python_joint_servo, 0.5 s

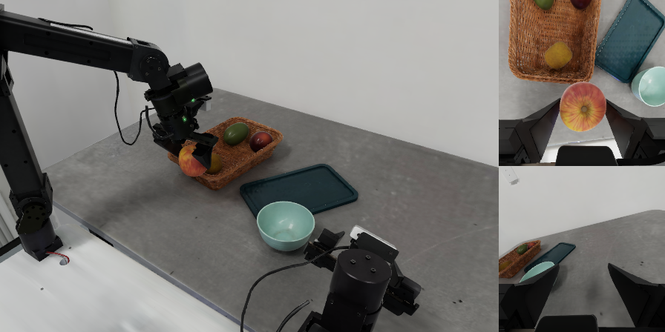R joints -3 1 0 -12 -11 14, 240 -287 125, 96 12 -26, 5 -96 -26, 87. L joints -34 91 72 -54 -3 -32, 293 123 129, 26 -9 -96, -4 -100 9, 72. Camera -199 -345 585, 68 45 -58, 54 -84 -1
right.servo_j([-0.044, 0.015, 0.001, -0.208, -0.192, 0.237])
right.gripper.move(0.087)
left.servo_j([-0.602, 1.583, 1.249, -0.935, -0.057, -0.566])
left.gripper.move(0.072)

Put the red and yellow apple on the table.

left.servo_j([-0.713, 1.477, 1.015, -0.806, -0.105, -0.696])
left.gripper.move(0.065)
